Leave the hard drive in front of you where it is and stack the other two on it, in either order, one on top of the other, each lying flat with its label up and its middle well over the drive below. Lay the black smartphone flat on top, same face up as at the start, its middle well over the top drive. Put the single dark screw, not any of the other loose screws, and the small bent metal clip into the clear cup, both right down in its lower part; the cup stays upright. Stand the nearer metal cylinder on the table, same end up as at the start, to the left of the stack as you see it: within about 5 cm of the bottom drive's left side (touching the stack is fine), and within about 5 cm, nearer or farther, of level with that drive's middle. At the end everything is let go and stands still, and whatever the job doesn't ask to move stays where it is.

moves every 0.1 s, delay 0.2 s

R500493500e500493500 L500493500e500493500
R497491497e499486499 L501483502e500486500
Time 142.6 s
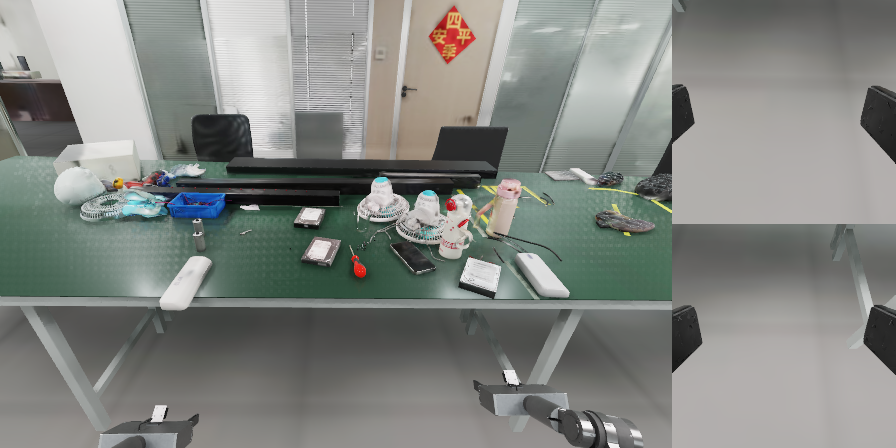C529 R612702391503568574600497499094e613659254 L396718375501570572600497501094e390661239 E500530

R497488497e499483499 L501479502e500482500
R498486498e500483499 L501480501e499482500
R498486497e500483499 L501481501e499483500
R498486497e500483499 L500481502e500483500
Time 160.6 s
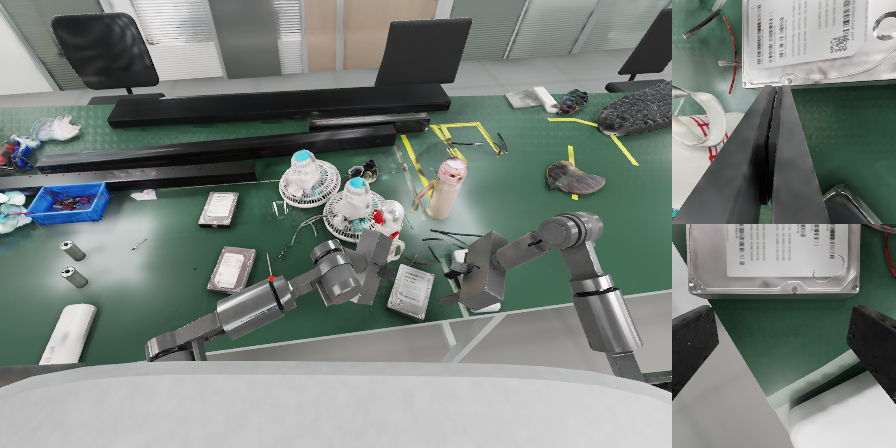C550 R572685352467593514538499592074e630642277 L538687364552579533469553421000e433634293 E500552

hold
R499502500 L498502500
R498505499501499500500 L498504501
R497510498 L497509501
R495515497 L496513501499499501500
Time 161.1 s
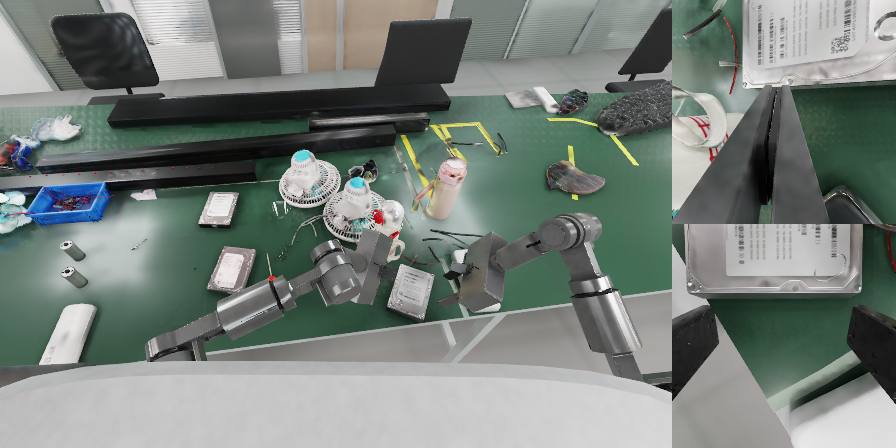C550 R571686352467593514538499593074e630642277 L538687365552579533469553421000e433634293 E500552

R496517497 L497515500
R497517498 L499516500
R498516499 L501514500
R498516499 L502512500
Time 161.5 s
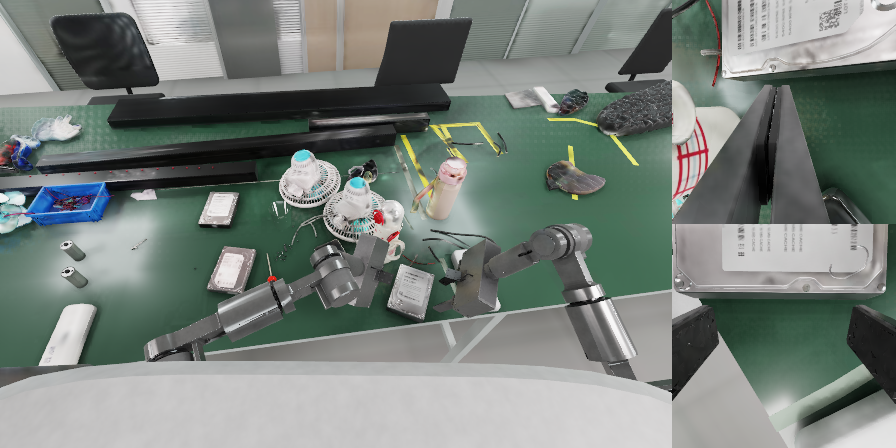C550 R570692351467593515537499593074e629644274 L537693365551580532469552420000e433634292 E500552

R498513500 L503509499
R497510501 L504507498
R495506502 L505504498
R495503502 L505501498
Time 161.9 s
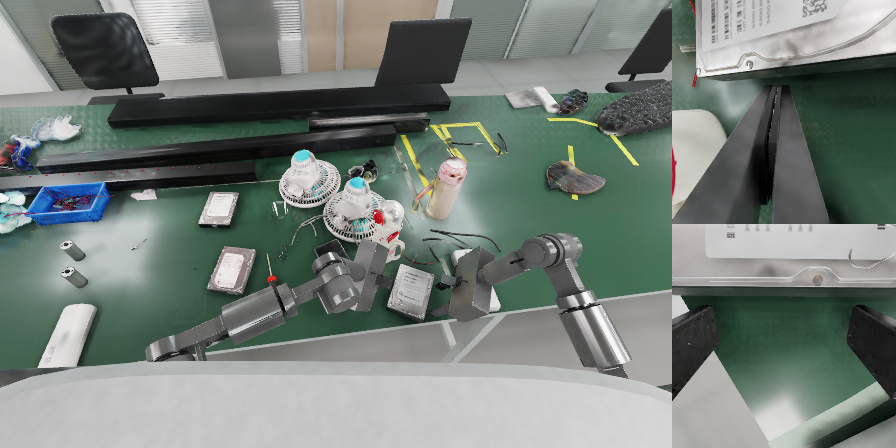C550 R569698351467593515537499593074e628645272 L538698365551580532469552420000e434635291 E500552

R495500502 L505498498
R494499502 L505498498
R495497502 L504496498
R496495502 L504494499
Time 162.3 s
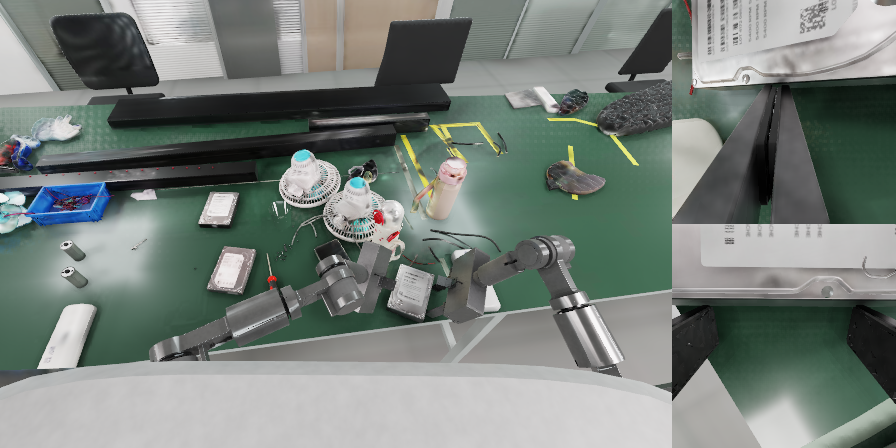C550 R567700352467593514537499593074e626645272 L539699364551580533469552420000e435634291 E500552

R497492499 L504492496
R499489497 L504489494
R500486495 L505486492
R501484492 L505485490
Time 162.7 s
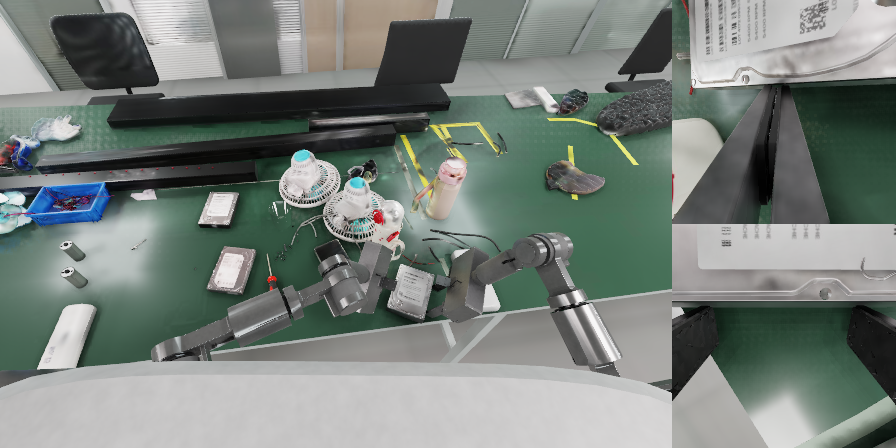C550 R567699351468594514538499593074e626645273 L539697363549581533469551420000e436634290 E500552

R501486493 L504488492
R500489496 L503491495
R499494499 L503494497
R498498500 L503498499
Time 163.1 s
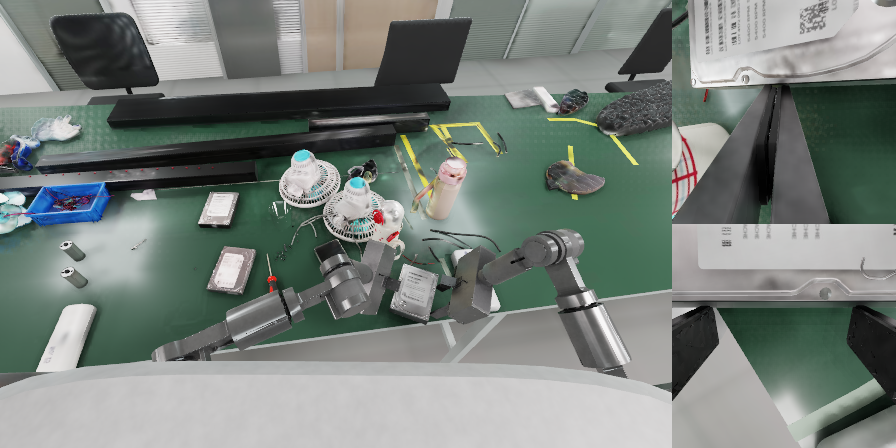C550 R568694348468594514538499593074e627645272 L540692360549581533469551420000e436635289 E500552

R498498500 L502498499
R498498501 L502498499
R498499501 L503498499
R498499500 L502499499
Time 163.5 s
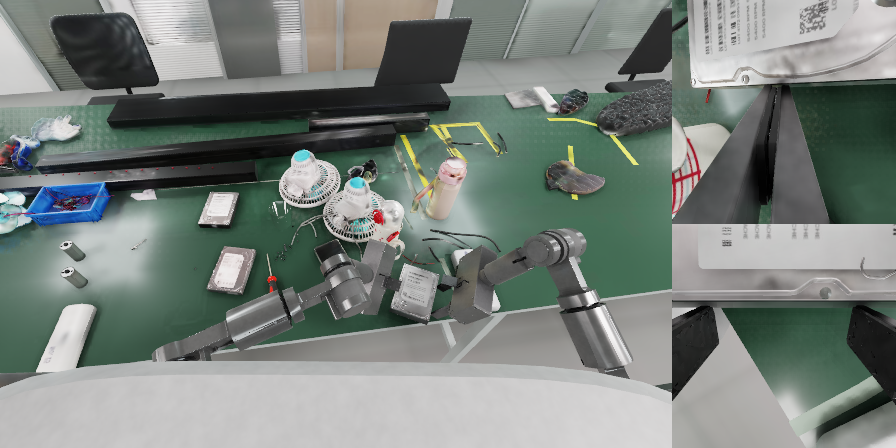C550 R568693348468594514538499593074e627645272 L540692360549581533469551420000e436635289 E500552

R498498501 L502499499
R498498501 L503498499
R498498500 L502498499
R498498501 L502498499
R498499501 L502498499
R498499500 L502498499
R498498501 L503498499
R495497500 L499497498
R492496498 L496496497
R484493496 L489494494
R479490494 L483491492
R473489494500499501500 L476490491
R469489493500498501500 L472490490500499499500
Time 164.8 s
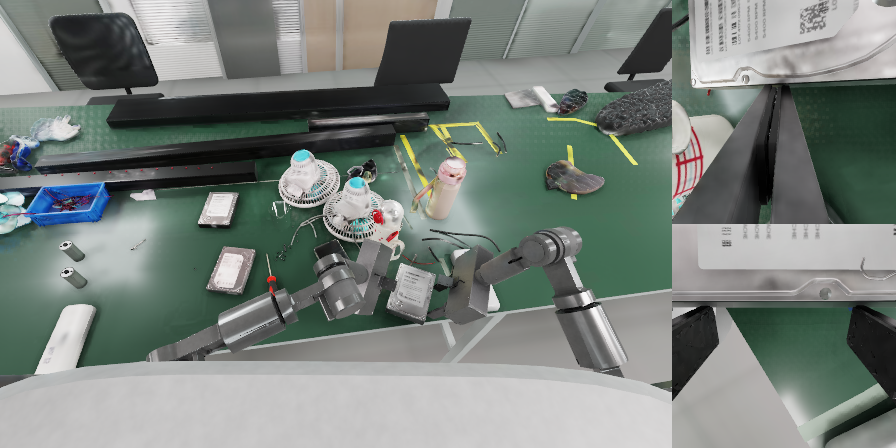C550 R564691346468594514538499593074e624645273 L536690359549581533469552420000e432637288 E500552

R466491496 L470493493
R465493498501498501500 L468495495500499500500
R463495501 L467497498e479511488
R462497503 L466499500499499499500e479510487
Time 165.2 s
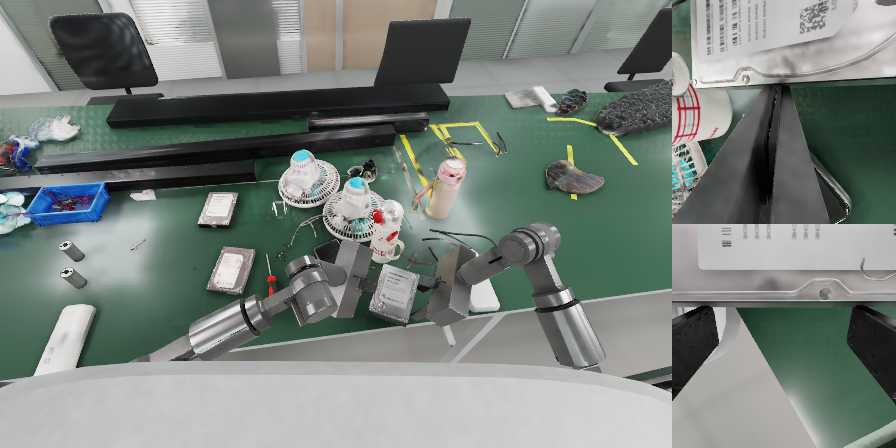C550 R551688344468594513536500593074e616646276 L523686356549580534470552420000e422642285 E500552

R461497503500498501500 L465500500
R461497503 L465500500500498499500
R461498503 L465500500
R461498504501498500500 L465500500
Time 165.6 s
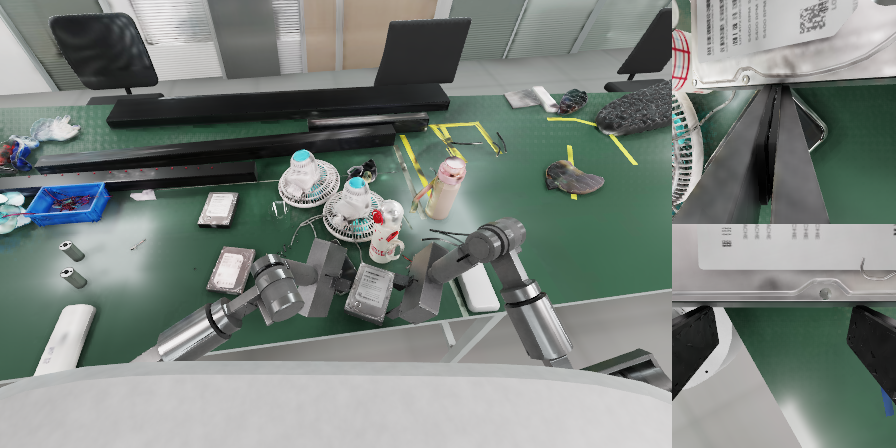C550 R536687345467594512534500594074e605646280 L508686356549580535472552419000e411646281 E500552

R461497504 L466500501499499500500e479504490
R462497503 L466500501e480504489
R462498503500498501500 L466499500499498499500
R461498503 L465499500
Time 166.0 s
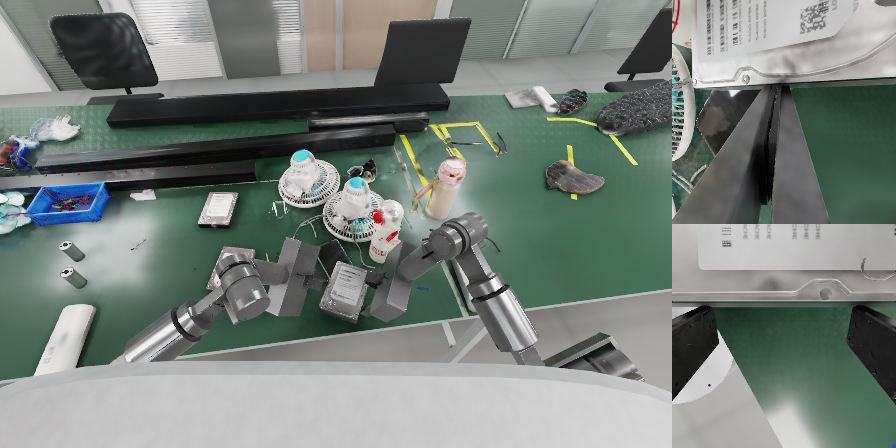C550 R520687346468594512533499594074e594644284 L492686357548580536473552419000e400648278 E500552

R461497504 L465500500
R461497503501498501500 L465500501500499500500
R461497503 L465499501
R461497503 L465499501500499499500
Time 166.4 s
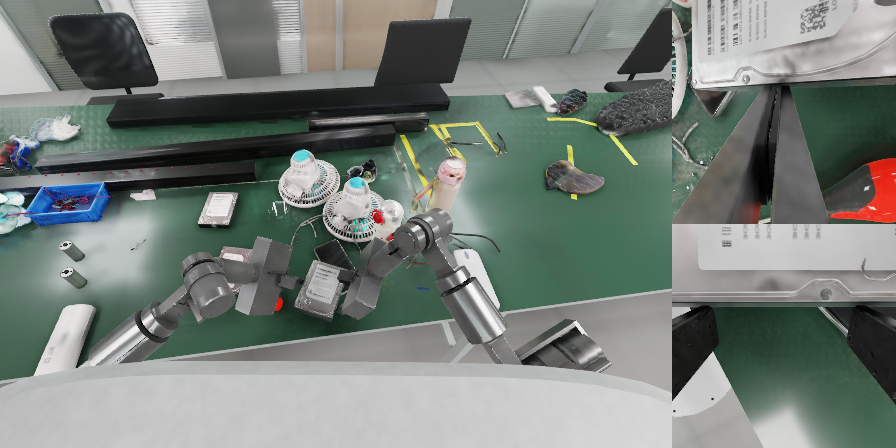C550 R504688348467594511531499595074e582641287 L476686358547580536475552418000e388648275 E500552

R461497503500498501500 L466500501
R462497503e477484513 L466500500499499500500e465491497
R462497504e478482514 L465500501499498500500e464489497
R462497504500499500500 L465499501
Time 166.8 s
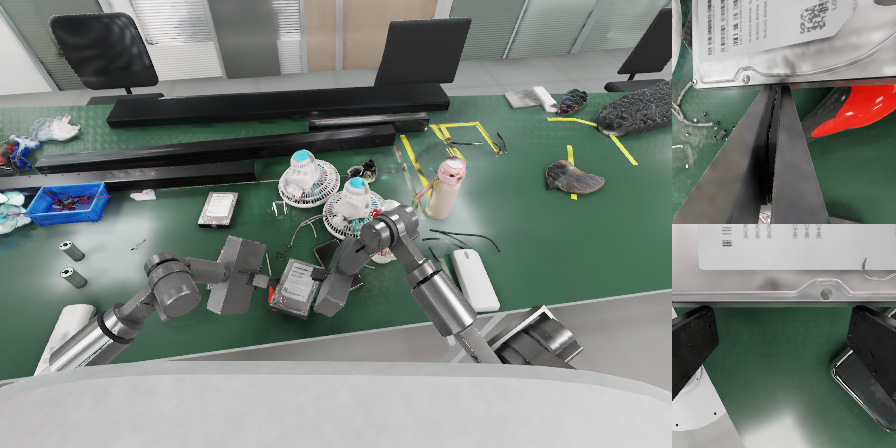C550 R489688349466594511529500596074e571636290 L460686359546580537476552418000e374646272 E500552

R466497503 L470499501
R470496503501499501500 L474500500
R479497502 L483499500500499499500
R486497501e496491509 L490499500
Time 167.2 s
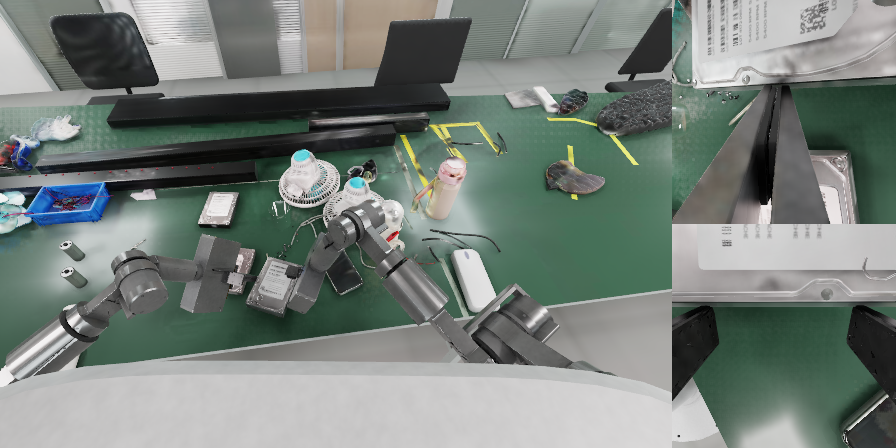C551 R474688350467594510528500596074e561629295 L445686360546581538477552418000e362642271 E500552

R492497500e501494508 L497500499e492495501
R497497501 L501499499e495496502
R498498501 L502499499
R498498501 L503499499
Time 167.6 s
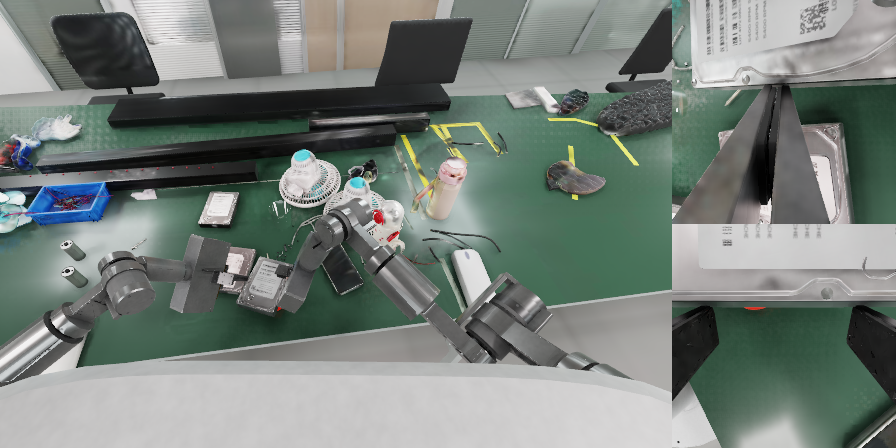C551 R470687350466594510527499596074e559626297 L441686360545580538478552417000e357640269 E500552

R498498500 L502499499
R498498500 L502499499
R498498501 L503499499
R498498501 L502499499
R498499500 L502498499
R498498500 L502499499
R498498500 L503499499
R498498500 L503499499
R498498500 L502499499
R498498501 L502499499 B506502503
R498498501 L503499499 B510504507
R498499500 L502499499 B514505509
R498498500 L502499499 B517507510
R498498500 L503499499 B517508511
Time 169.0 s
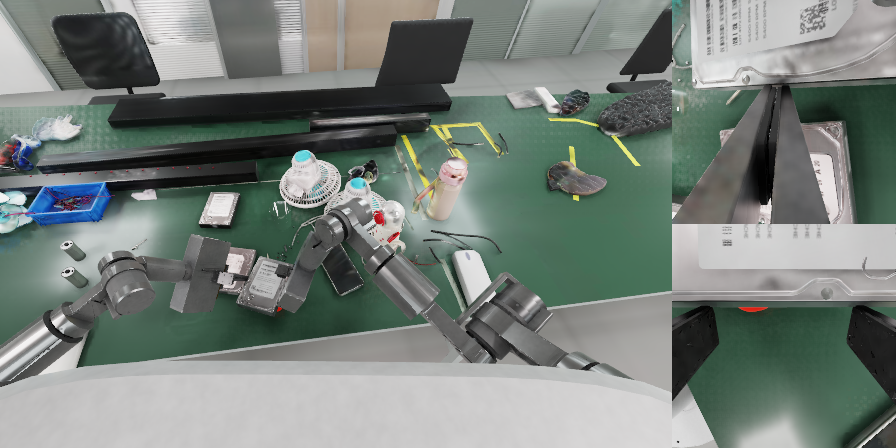C551 R470690348466594510527499596074e559628294 L441688357545580539478552417000e357642267 E500552

R498498500 L502499499 B517508511
R498498500 L502499499 B517508512
R498498500 L503499499 B517508512
R498498501 L502499499 B517508512
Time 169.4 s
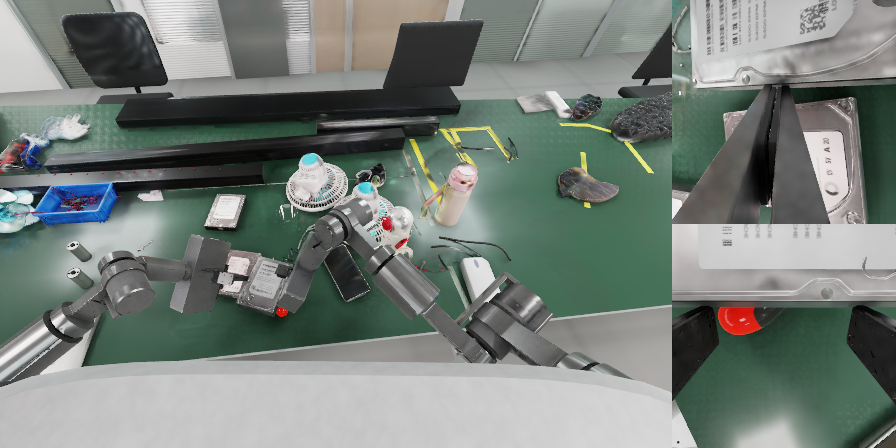C550 R470688351466594510527499596074e559626298 L441686361545580538478552417000e357640270 E500552

R498498501 L502499499 B517508512
R498498500 L503499499 B517508512
R498498500 L502499499 B517508511
R498498500 L502499498 B517508511
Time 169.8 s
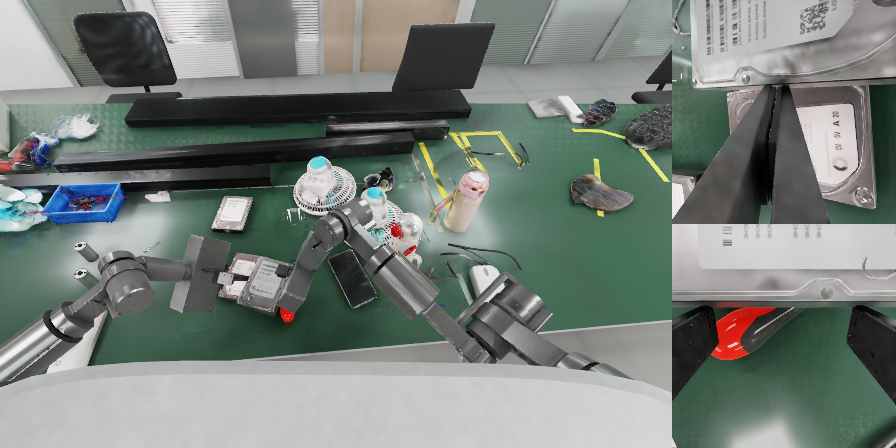C550 R472690348466594510527499596074e561628295 L443688358545580539478552417000e359642267 E500552

R498498500 L502499499 B517508512
R498498501 L502499499 B517508512
R498498500 L503499499 B517508512
R498498500 L503499499 B517508512
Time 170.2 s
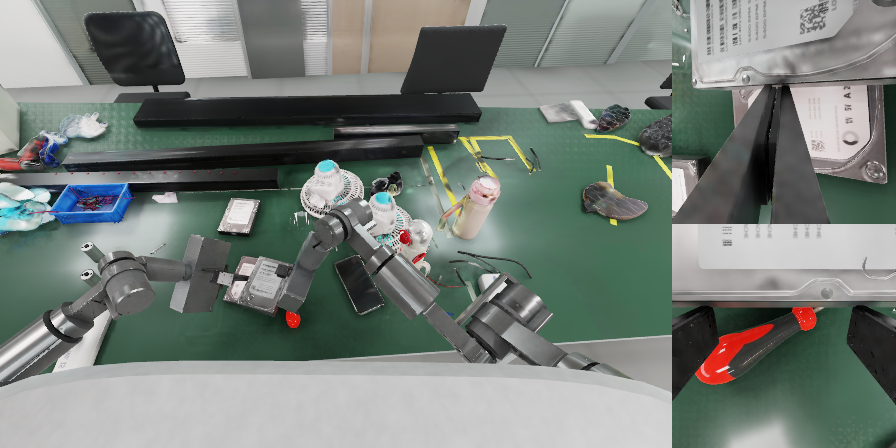C551 R476690351466594510527499596074e565629297 L447689360545580539478552417000e363643269 E500552

R498499500 L502499499 B517508511
R498498500 L502499499 B517508511
R498498501 L502499499 B517508512
R498499500 L502499499 B517508512
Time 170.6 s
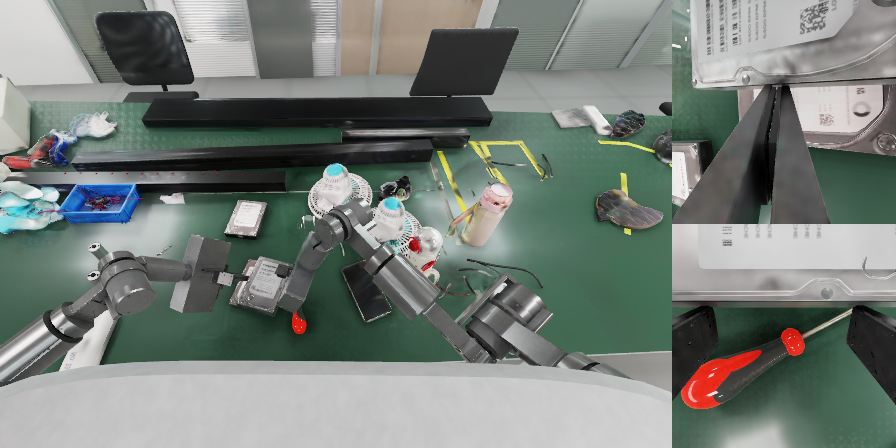C550 R471688352467594511529499596074e559627297 L443687362546580538476552418000e357641273 E500552

R498498500 L503499499 B517508512
R498498500 L502499499 B517508512
R498498500 L502499499 B518508511
R498498501 L503499499 B518508511
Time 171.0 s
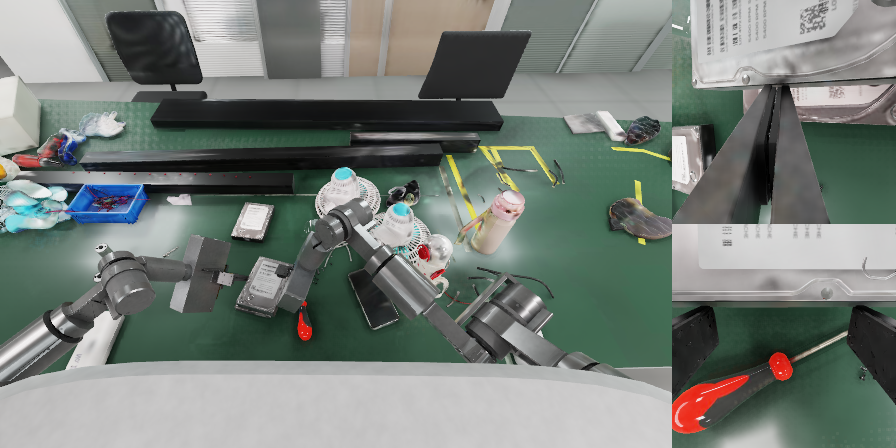C551 R474691349466594510527499596074e562629295 L445689359546580538478552418000e360643268 E500552

R498498501 L502499499 B513506508
R498498500 L502499499 B508505505
R498498500 L502499499
R498498500 L502499499
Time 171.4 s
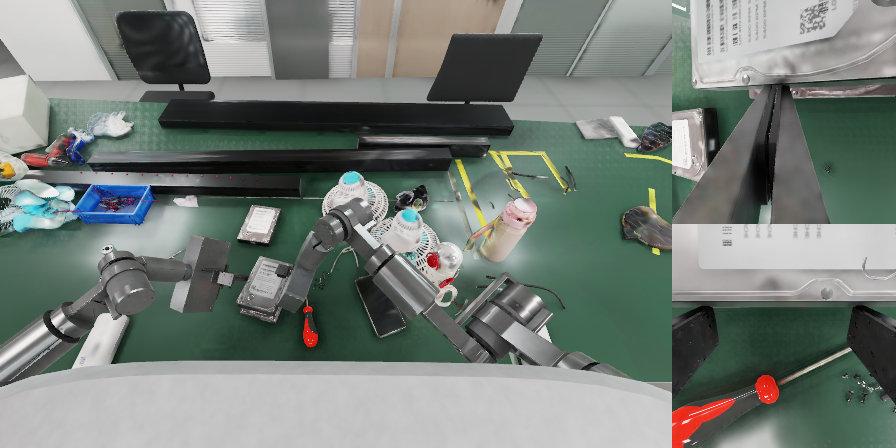C551 R471693347466594510528499596074e560632293 L442691357546580538478552418000e357645266 E500552

R498498500 L502499499
R498498500 L502499499
R498498500 L502499499
R498498501 L503499499
R498501501 L502501499
R497503501 L502503500
R497505501 L502506500
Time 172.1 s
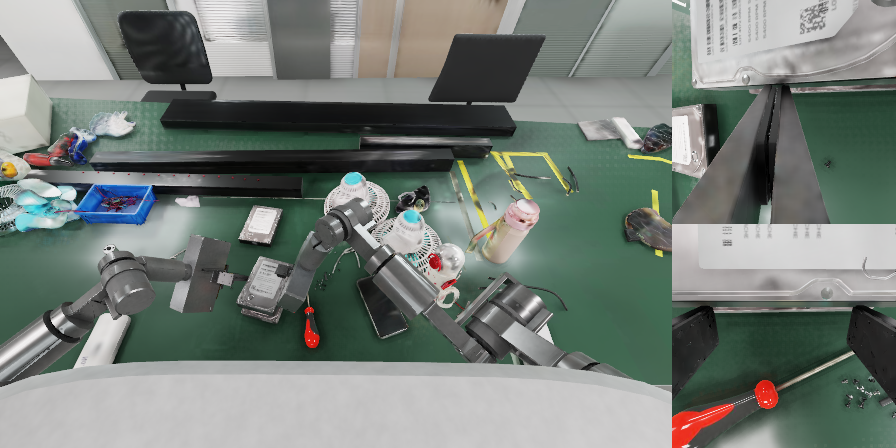C551 R471693347466594510528499596074e560632293 L442691357546580538478552418000e358645266 E500552

R497508501 L502509500
R497509501e503498504 L502510500
R498509501e504498505 L502510499
R498506502 L502507499
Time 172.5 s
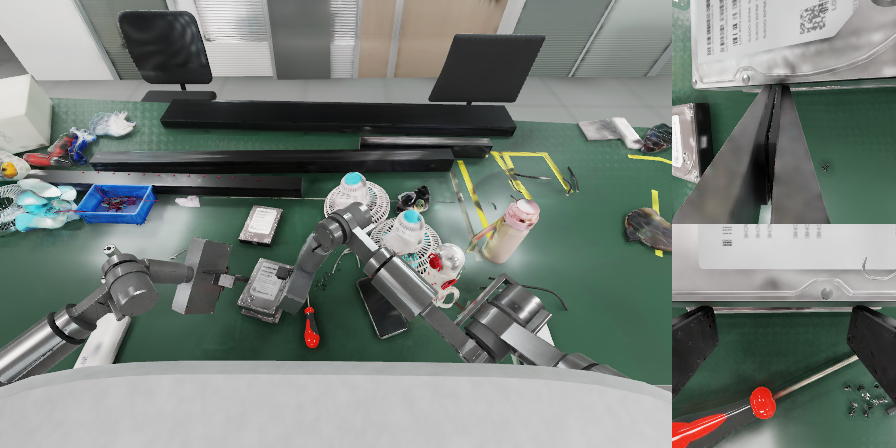C551 R471697347466594510528499596074e560632292 L442695357546580538477552418000e358646266 E500552

R498504501 L502505499e496497502
R498502500 L503502499e495496503
R497500500 L502500499
R499499500 L501500499
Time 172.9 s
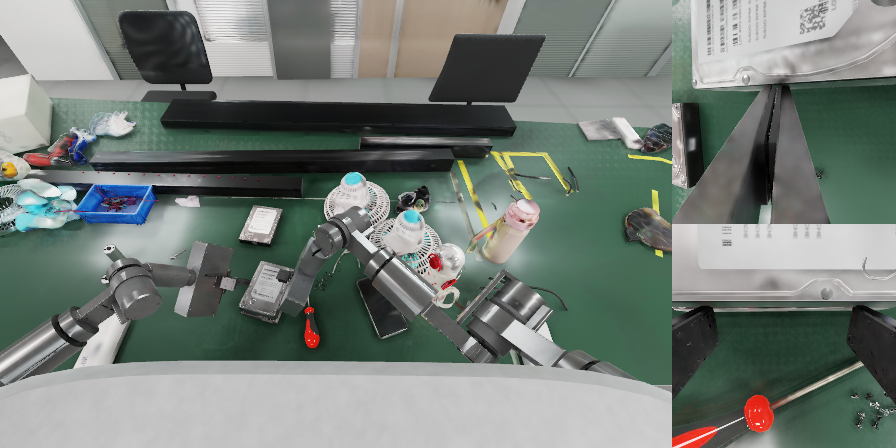C551 R471700348467594510527499596074e561632293 L442698357546580538478552418000e357646265 E500552

R500499500 L500500500
R503498499e508500505 L498500501
R505498499e511501505 L495499501
R507494499 L493494502
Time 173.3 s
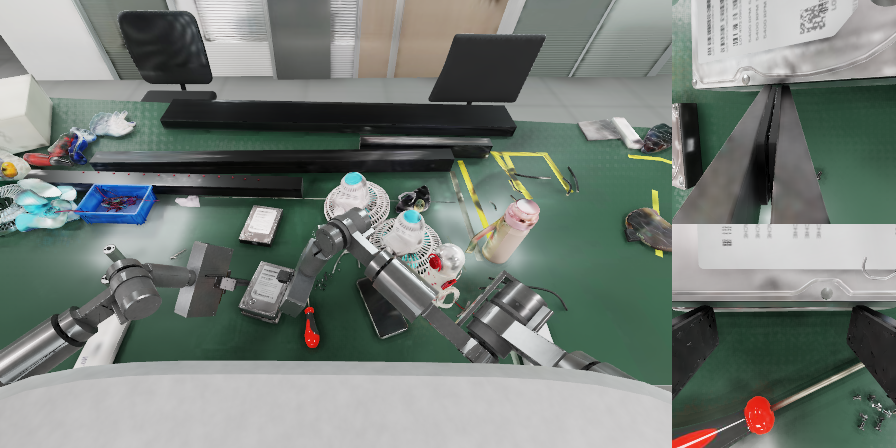C551 R471700347466593511528499596074e561632293 L442699357546580538478552417000e356645265 E500552

R508491498 L492491502
R506492499 L494492501
R504494499 L496494501e491492505
R502497499 L498496501e493494505
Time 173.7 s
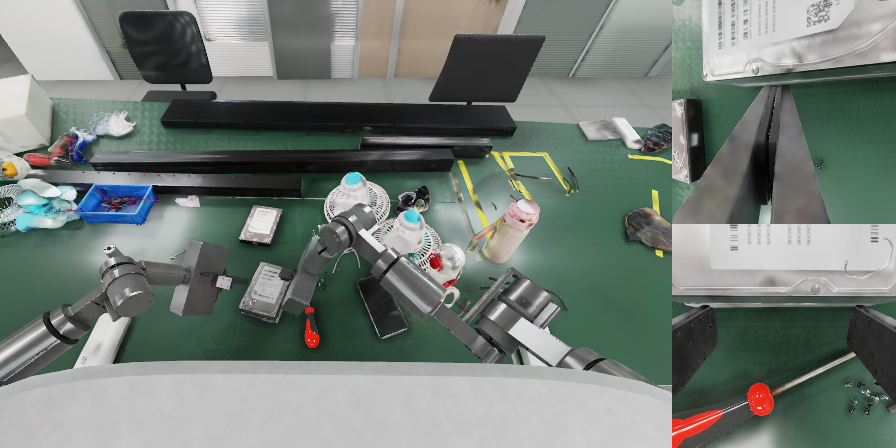C551 R473696347465593511527498596074e565633295 L440696357547580537478552417000e354644266 E500552

L500498500
hold
hold
hold
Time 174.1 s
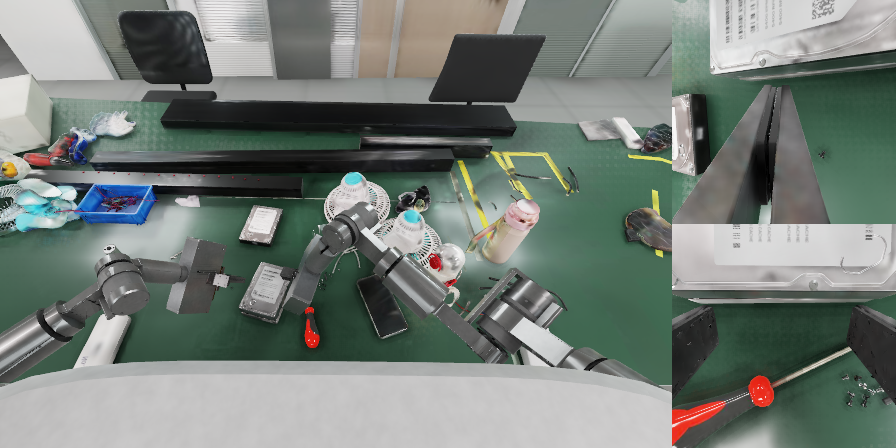C551 R473695347465593511527499596074e566633295 L439695357547580537478552417000e351642267 E500552

R503495499 L497495501
R507490498 L493491502
R518485497 L488487503500500500514
R528480496 L485483504500500500510
R541483500 L488489504494489501513
R550487502 L491496502489478502510
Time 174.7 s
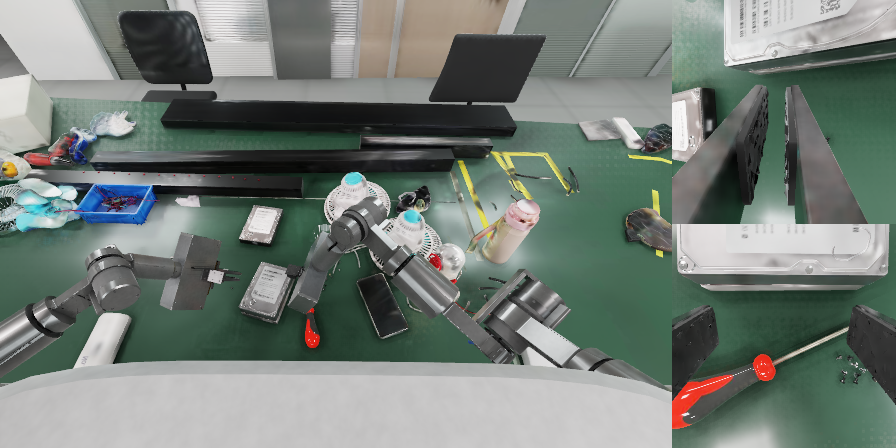C551 R479690346465593511527499596074e571635295 L436691358548580537478552417010e350640268 E500552

R553490503 L497499501488477503507
R553492504 L499502501488477503500e530509517
R539495504 L499502501488476502500e530507518
R525497502 L498503500488476502500
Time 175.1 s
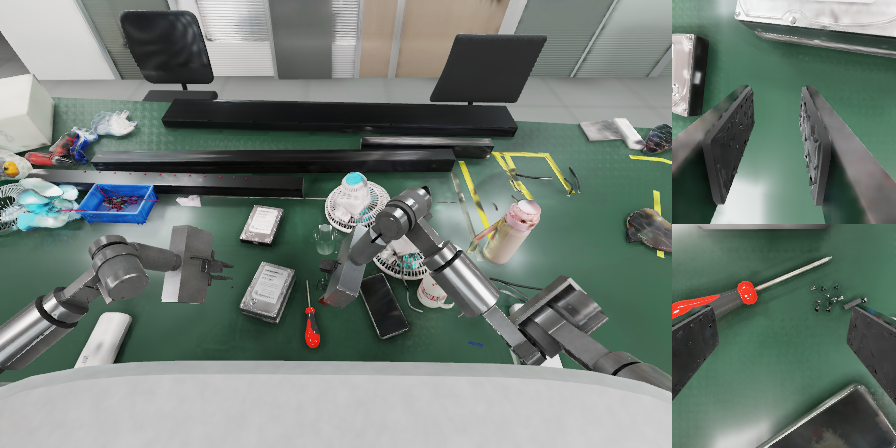C551 R499684346465593511528499596074e586638296 L432689359533587536504537407025e358643273 E500552

R511498500 L500502500488477502500
R502499500 L500502501488477503500
L500501501488476503500
L500501500488476502500
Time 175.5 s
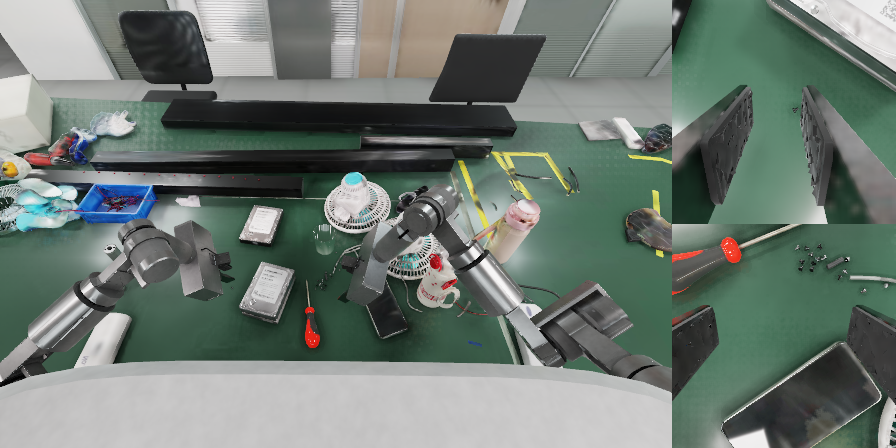C551 R509683347465593512528499596074e594640296 L431691358517594528538520410025e372645280 E500552

L499502500488476502500
L499503500487476502500
L499505500487477502500
L499506500488477502500
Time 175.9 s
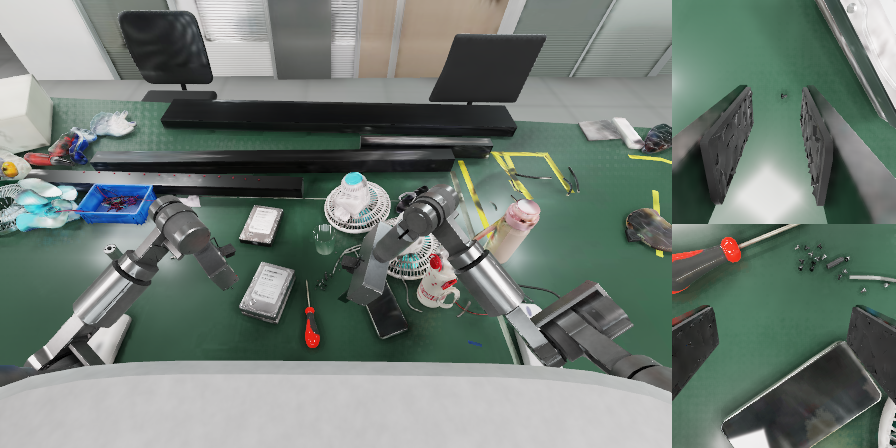C551 R509683347465593512528499596074e594640295 L430692357505599514569506428025e387645288 E500552

L500510500493485501500
L501514501497494500500
L499512500
L500509500
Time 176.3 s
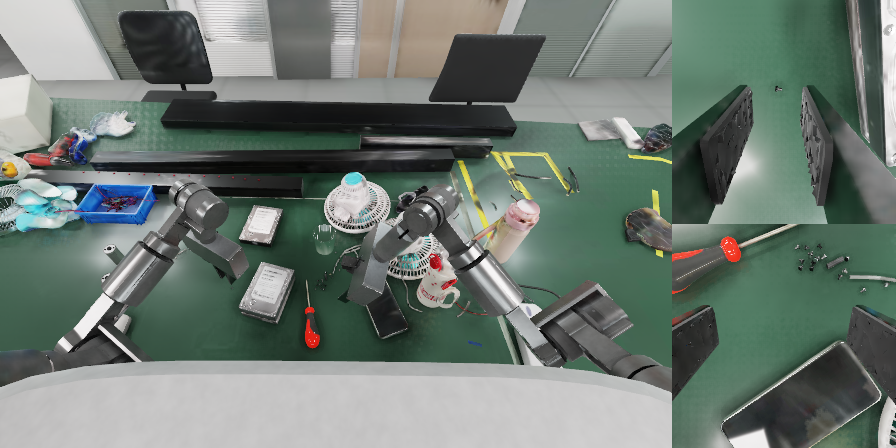C551 R509683347465593512528499596074e594640295 L429696357501600500586499449025e397642293 E500552

L500504500
hold
hold
hold
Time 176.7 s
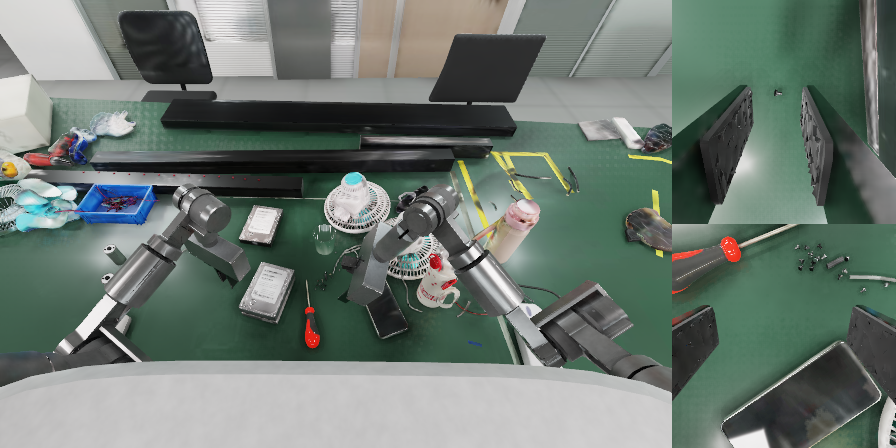C551 R509683347465593512528499596074e594640295 L429699357501600499587499450025e397643292 E500552

L500503500
L499506501
L498510501500501501500
L497514501
L498513500
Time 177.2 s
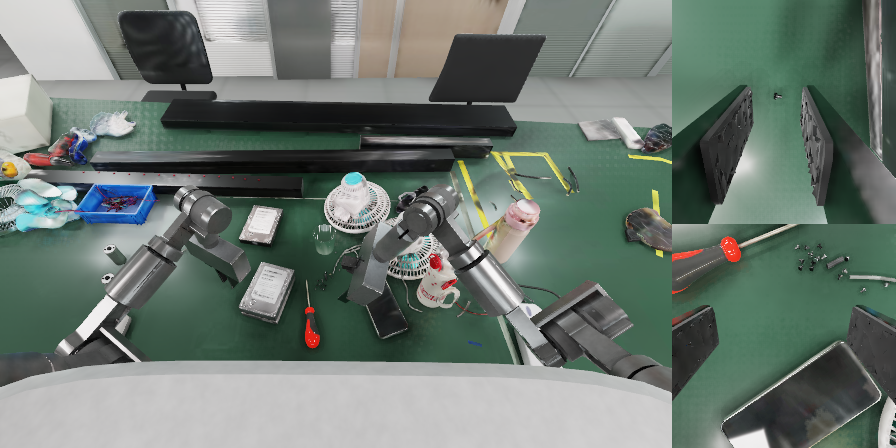C551 R509683347465593512528499596074e594640295 L429701358501600500587499450025e397643292 E500552

L499510500
L500506500
L500503500
L500501500500500500474
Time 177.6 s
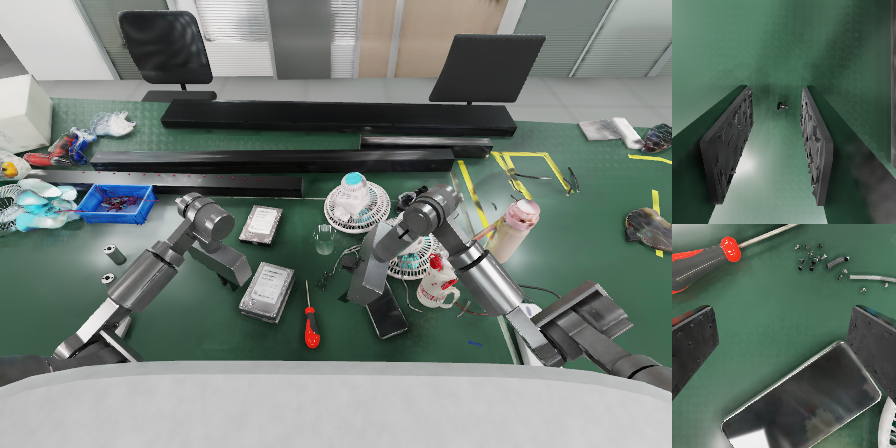C551 R509683347465593512528499596074e594640295 L429706358500600500586500450025e396644291 E500552

L500500500500500500474
L500499500500500500494
hold
hold
